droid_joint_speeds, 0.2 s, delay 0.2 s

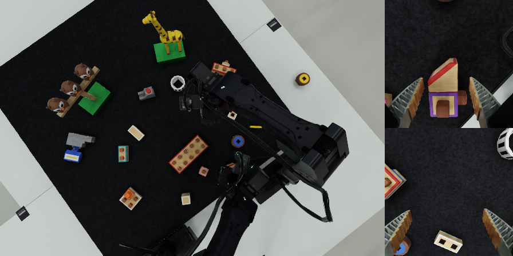R joints 15 108 85 -61 -9 -43, 360 -150 122, 6 18 -98, 85 -53 -5, 83. L joints -76 109 69 -36 -8 -25, 106 -104 40, 17 -18 -97, -78 -63 -2, 52. Camera 294 -49 833, 5 -3 -100, -57 -82 0

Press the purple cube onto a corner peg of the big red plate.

[0.00, 0.00, 0.00, 0.00, 0.00, 0.00, 0.08, -0.01, 0.01, 0.01, 0.00, 0.00, -0.01, 0.43]
